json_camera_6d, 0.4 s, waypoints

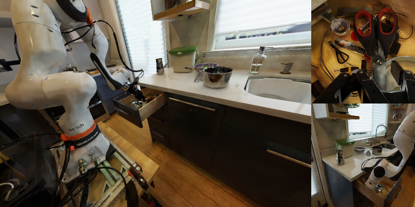R -101 -38 925, 72 58 39, 6 50 -86, 40. Camera 315, -13 -85 -51
{"arm": {"position": [-0.101, -0.038, 0.925], "rotation": [0.694, -0.644, -0.322, 0.065, 0.501, -0.863], "gripper": 0.040}}

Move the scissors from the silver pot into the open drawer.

{"arm": {"position": [-0.101, -0.039, 0.923], "rotation": [0.689, -0.648, -0.324, 0.065, 0.501, -0.863], "gripper": 0.048}}
